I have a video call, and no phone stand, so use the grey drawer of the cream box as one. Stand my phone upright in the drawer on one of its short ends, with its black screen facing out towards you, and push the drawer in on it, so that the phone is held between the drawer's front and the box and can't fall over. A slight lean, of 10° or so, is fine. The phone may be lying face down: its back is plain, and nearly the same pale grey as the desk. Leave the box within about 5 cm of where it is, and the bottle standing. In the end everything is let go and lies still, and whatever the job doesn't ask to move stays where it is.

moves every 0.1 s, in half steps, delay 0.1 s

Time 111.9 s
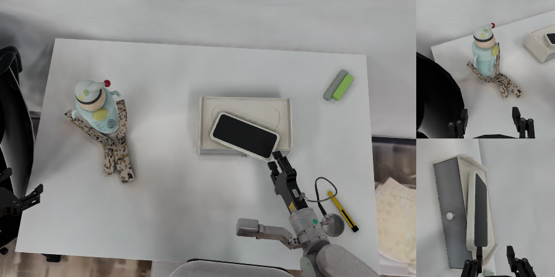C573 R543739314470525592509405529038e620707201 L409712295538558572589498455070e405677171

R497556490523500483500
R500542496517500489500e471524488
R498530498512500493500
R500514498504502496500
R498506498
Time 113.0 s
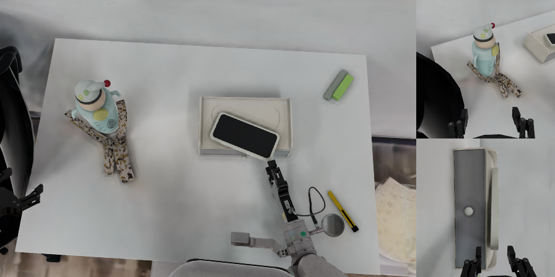C573 R542749313472510596497401510039e613713199 L409712295538558572589498455070e405677171

R488498535512500503500
R490500531510500501493
R492498527508500501493
R495500518506500502491
R497498510504500502494
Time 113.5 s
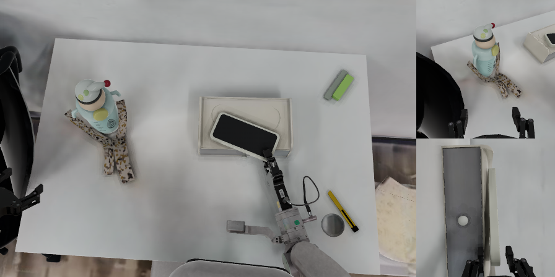C573 R539749321472501596499400501032e608719203 L409712295538558572589498455070e405677171

R496500504502500500468
R498500502502498500471
R500500502500500500483
R500500502500500500488
R500500502500500500488
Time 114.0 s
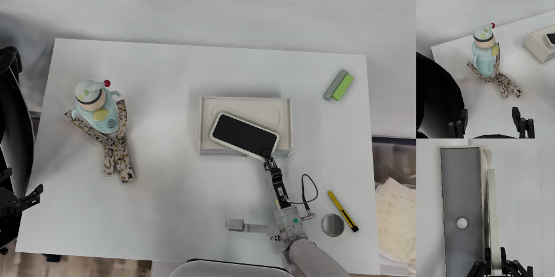C573 R539749321472500596499400500013e607719203 L409712295538558572589498455070e405677171

R500500500500500500488
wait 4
R500490500
R500482500
R500462502
R502450506
R503432516
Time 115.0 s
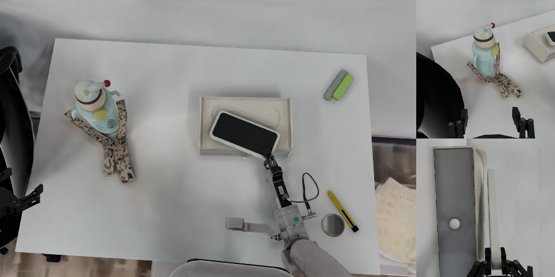C573 R539745322472501596499400501013e609718204 L409712295538558572589498455070e405677171

R504424524
R497436522507488490490
R493456518511476477490
R497474516508476473490
R499474516509480477490
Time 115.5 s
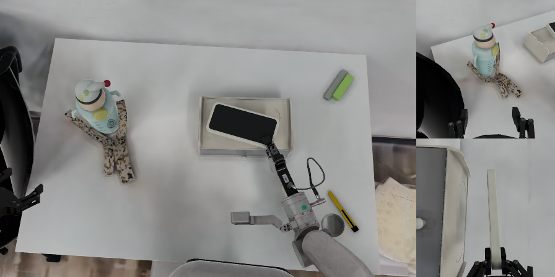C573 R538733326462502592490401498013e616714208 L409712295538558572589498455070e405677171

R497478512507486486490
R501482510507492490490
R500488504504496494490
R500494502
R500492502
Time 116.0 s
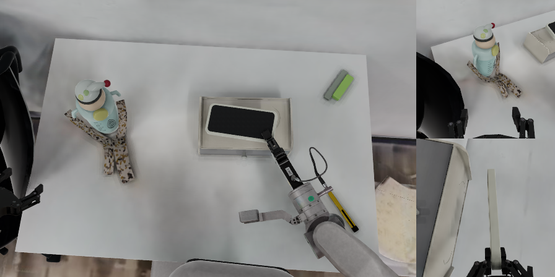C573 R537731327454504589480402494013e620710212 L409712295538558572589498455070e405677171

R500494502
R500494502
R500496502
hold
hold
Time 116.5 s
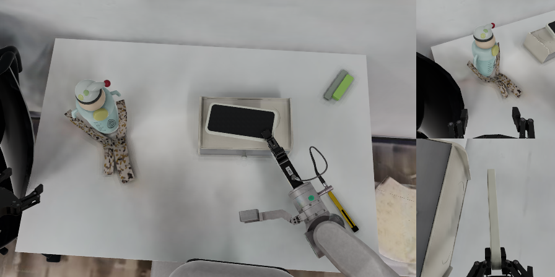C573 R537730328454503589480402493013e621709213 L409712295538558572589498455070e405677172

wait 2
R498492504503492492490 L511502513503496490500
R495486508505484484490 L522504525507490480500
R495478516508476473490 L537504540510484467500e511578513
R493472520510470467490 L545506551511482459500e515592519
R498470524510468463490 L554502557511482453494
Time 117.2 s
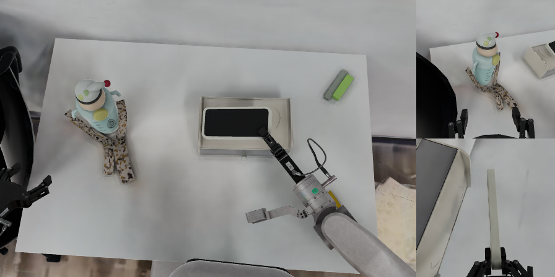C573 R534727329442507581469406486013e624705217 L413714300540549578592484463070e406685173

R498470526512468463490 L555508551505482454494
R498468526512470465490 L563512546499482454493
R498470526512470465490 L569516544497484452500
R498470524512470467490 L581518541493490452495
R498468526512472467490 L586520537489492451500
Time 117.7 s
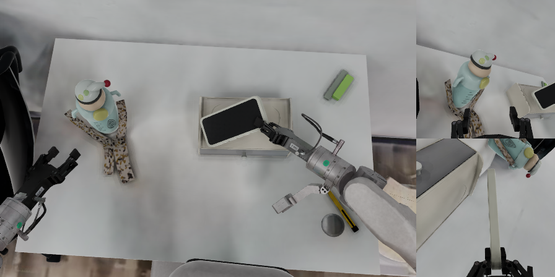C573 R532722332424523561448422465013e629697229 L428718312542532585582446479061e410702179

R496468524512470469490 L598522530483496453495
R491466523512470469490 L608524523479500455500
R491466523512470469490 L621522510477506459495
R489464521514468469490 L626520502476510461500
R491466519514466471490 L620530492474510474495
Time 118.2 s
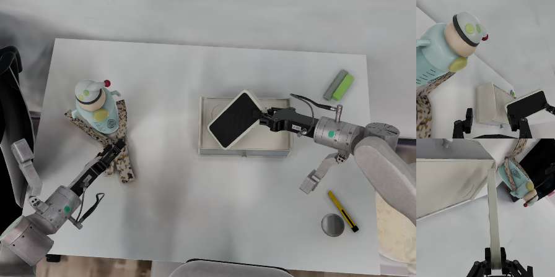C573 R530716336419543540441443443013e627693243 L454726317553530580554416496054e414713186

R491464517514466471490 L609544487475510484500
R493468512516468473490 L599560484478510497500
R491470509517470477490 L589572482479510509500
R494476502515472479490 L589564482483510513495
R496478498515470481490e496442534 L589556484487512515495
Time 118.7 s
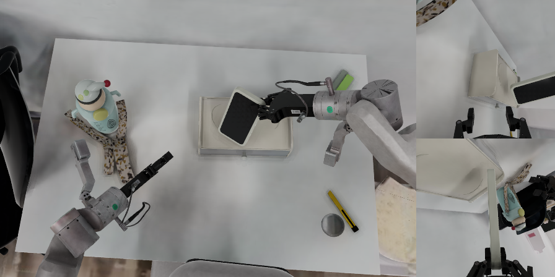C573 R529711337422559522451466420013e623684257 L479742313559545567551415512050e415720194

R499482488517468485490e503442522 L595540484491512517495
R505484482521466485490 L597528486493512518500
R512492463523464491490 L604506489497516516500
R513496451526462496490 L602494494501516518500
R515504449522466501490 L598480496507516522494
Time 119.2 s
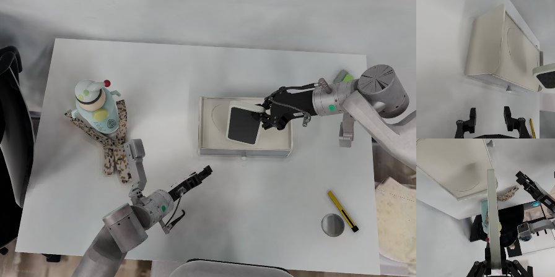C573 R529707329424565509478487403013e624674260 L501753308555561556567427513044e423729206

R513504453518472503490 L598468498509516521494
R512506465512480501490 L584456501511512517495
R509508477506486500490 L570450504513510515500
R505506492504494500490 L548460503511508511500
R502504498e506482496 L536468504508506505500
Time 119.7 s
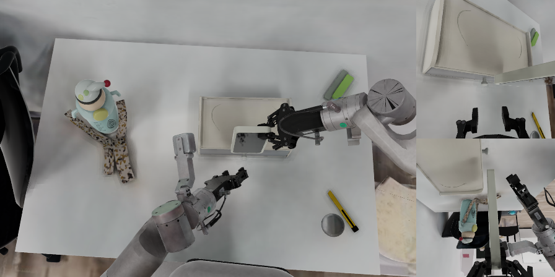C573 R531708320423564501499500400013e628672255 L520746307549567556581441501038e438737220

Re504482498 L518484505504502504500
R502498504 L508492503
R500498504 L502496504
L500496504
L500496504
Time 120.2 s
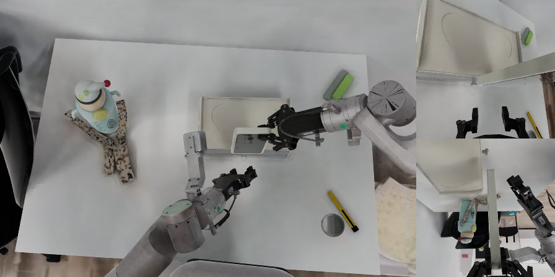C573 R531708320423564501499501400013e628670255 L523744307548567556582443499038e441738224

L500496504
hold
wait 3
L501532518
L502562536
L495582544
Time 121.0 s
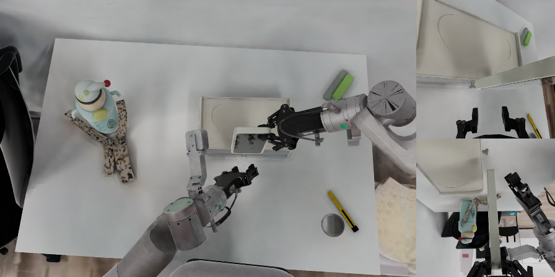C573 R531708320423564501499500400013e628670255 L524747310549566556581442498038e441738224

L495580544
L502560536500500502494
L510538529500500502494
L511520521
L511512513
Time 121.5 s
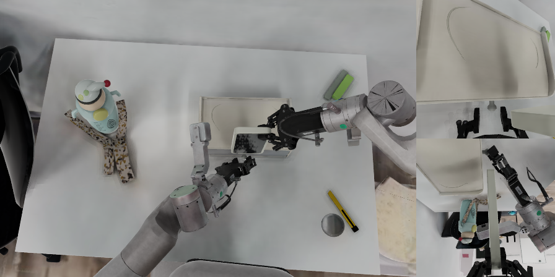C573 R531708320423564501499500400013e628670255 L525762319548567556582443498032e440738227

L506506508500498498468
L504502502500500498468
L502500500500500500481
L498502500500500500487
L500500500500500500487
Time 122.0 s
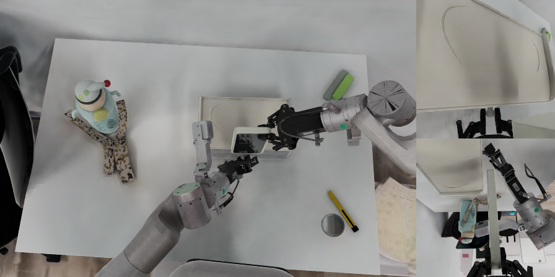C573 R531708320423564501499500400013e628670255 L527763320548567557582443498014e441738228

L500502500500500500487
L500502494
L499504490
L498504476
L500504464
L501504456
L501504454
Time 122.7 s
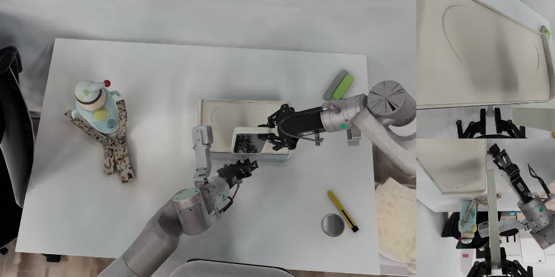C573 R531708320423564501499500400013e628670255 L526763317548567557582443497014e440738226

L499504460
L500504466
L501504478498500498514
L501504488
L501504492498500500496
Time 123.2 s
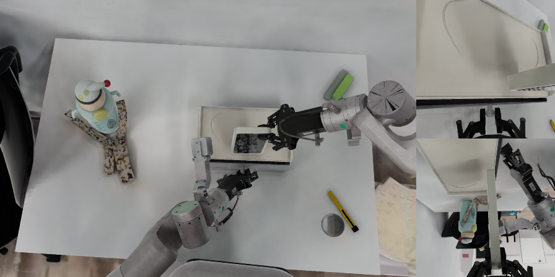C573 R531708320423564501499500400013e629670255 L526763311548566557582443497019e438737221

L499506492498500500490
L501504492498500500493
L501504492
L499504492
L500502496
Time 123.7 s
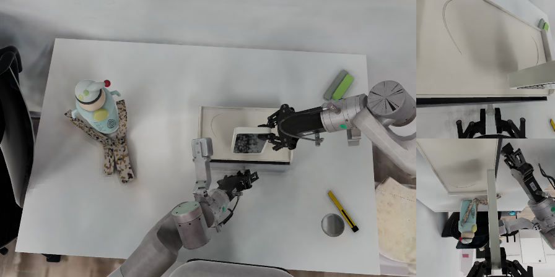C573 R531708320423564501499500400013e629670255 L526763310548567557582443498014e438737221

L500500498500500500514
L500498498500500500514
L500498498500500500509
hold
hold
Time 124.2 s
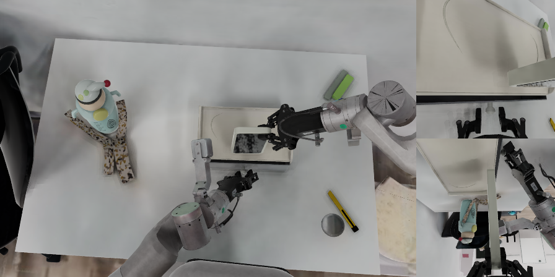C573 R531708320423564501499500400013e629670255 L526763310548567557582443498027e438737220

hold
R499504490500502502490 L500500502
R499510478 L500500506
R500514468 L501500510
R498514468498502500490 L499498512
R499524480 L499494512502498500485
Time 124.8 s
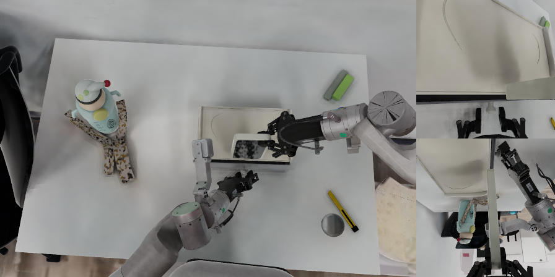C573 R531710316422563502497501400013e630670252 L526764310548567556582443498027e439737220

R499536490 L499492512502498500485
R500536498 L499492512502500500478
R500528498 L499494510502500500485
R498516500 L499494512502500500489
R498510498 L499494510502500500489
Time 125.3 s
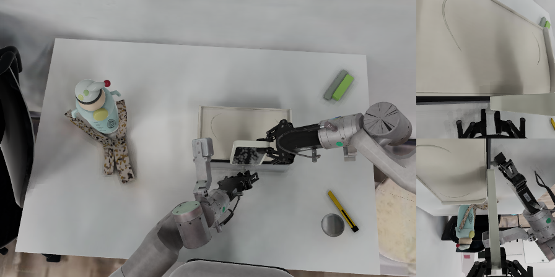C573 R531716315422563503496500400013e631672250 L526764310548567556582443498012e439737220

R498506498 L498496504502500500489
R498504498 L500500500
L500500494
Re500488502 L501500486
Re500488502 L502502476
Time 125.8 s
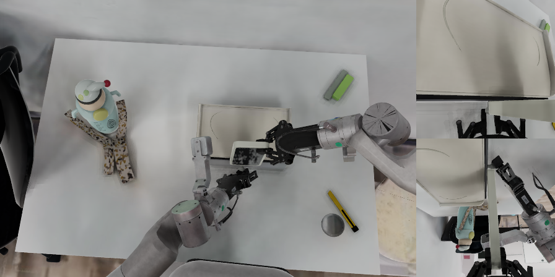C573 R531717314422563502497500400013e631672250 L526763311548567557582443498006e439737221

L502508470
L502510470
R500500500 L500500500500500500500
L500500500
hold
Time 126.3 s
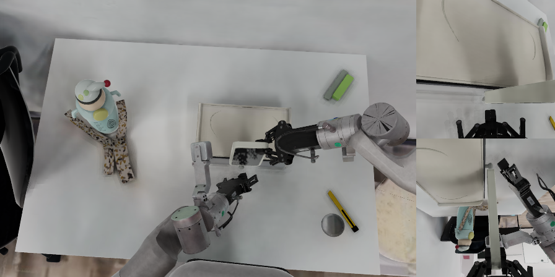C573 R531717314422563502497500400013e631671250 L526762309548566558582443497000e438737219

L502500496
L502502496
L504502496
R502500502 L498504496503500510514
R504500504 L494504498505500522514
R506500504 L496500500508502526523
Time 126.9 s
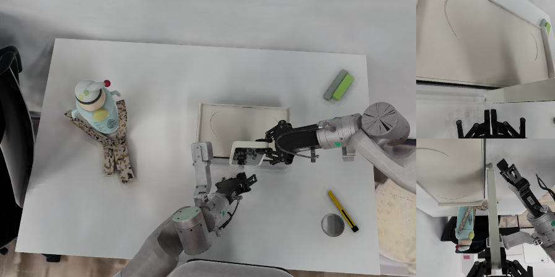C573 R531717315422563503497500400013e631671251 L525763309543568559585448497007e439737219

R506502506500502498490 L499494508510502525515
R506502506 L501496512505502514508
R506502506 L507494518
R504500504 L502498524
L502496526
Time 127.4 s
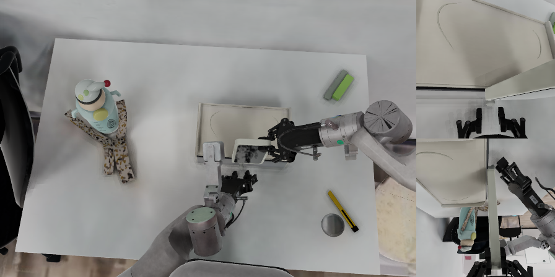C573 R532717316423563503496500400013e631671251 L524763310535571561591460494025e442738222

L501496520
L501496514
L501498510502500500475
L500498506502500500475
L498496506502500500486
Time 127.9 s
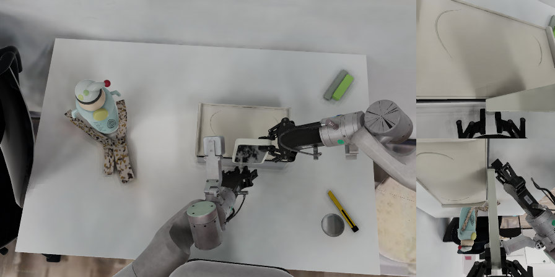C573 R532717316423563503496500400013e631670251 L524763313535571561591460494014e443738224

L498496504502500500488
L498496504500500502488
L500498504500500502488
L500498504
hold
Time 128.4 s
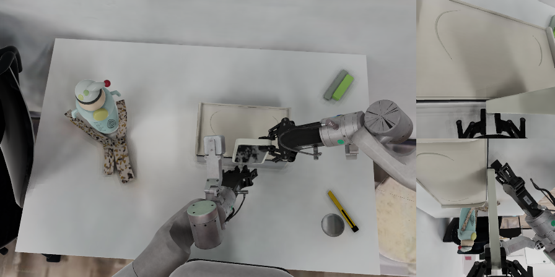C573 R533717316423564503496500400013e631670251 L524763313535571561592460494013e444738224

hold
hold
L500498502500500500514
L500498500500500500509
L500500500500500500506
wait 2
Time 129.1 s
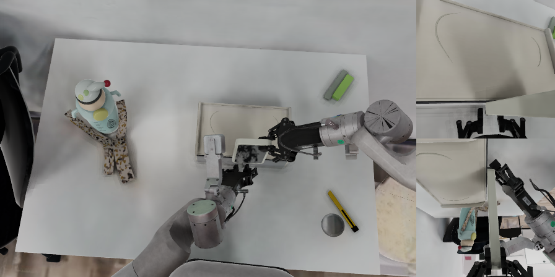C573 R532717316423564503496500400013e631670251 L524762314535571562592460494022e444738225

hold
L498500504
L499498508
L499496510
L498498506
L498500502500500498478
L500500500500500498478
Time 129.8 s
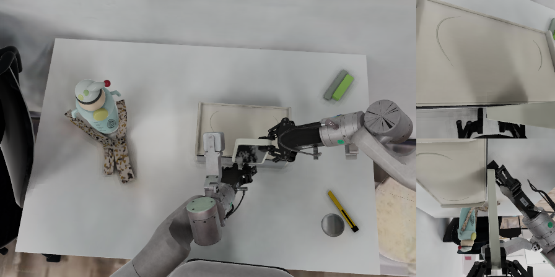C573 R532717316423564503496500400013e631670251 L524762315535571562592460494018e444738225

L500500500500500500488
L500500500500498500488
L500500500500498500488
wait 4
L500500496
L500502494
L499502490
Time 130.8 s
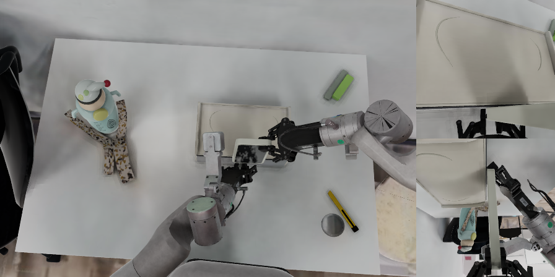C573 R532717316423564503496500400013e631670251 L524762315534570562592460494013e444738225

L499504484
L499504478
L500506476
L500506476
L500506476
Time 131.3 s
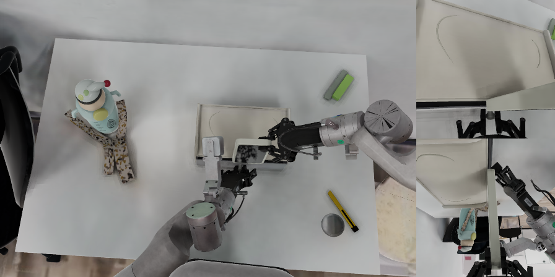C573 R532717316423564503496500400013e631670251 L524761313534570563592460494013e443738223

L498506476
L499506478
L499506484
L499506486
L499506488
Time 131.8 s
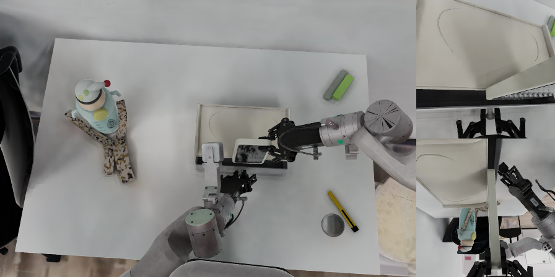C573 R532717316423564503496500400013e631670251 L523761310535570563591460494013e442738221

L499506490
L499504492
L499504492
L500506494
L500504496
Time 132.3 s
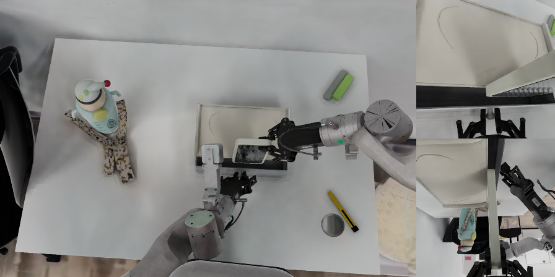C573 R532717316423564503496500400013e631671251 L523762309535570563591460494013e442738220

hold
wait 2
R500510496 L502500500500502500514
R500520494500502502490 L502500500500502500506
R502540494 L500498500500500500511
R504554494 L500496502500500500506
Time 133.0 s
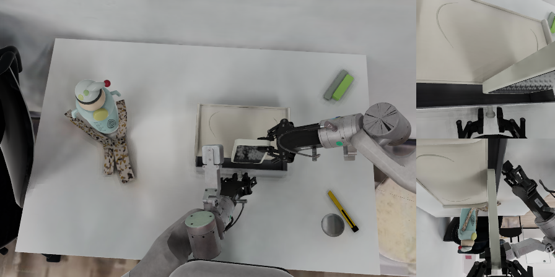C573 R532719316422563504495501400013e631671250 L523762308535570562592460494021e442738220

R502556494 L500496504
R500550494 L501496508
R500540494 L501498512
R500532496 L501498516
R500522498 L501496518
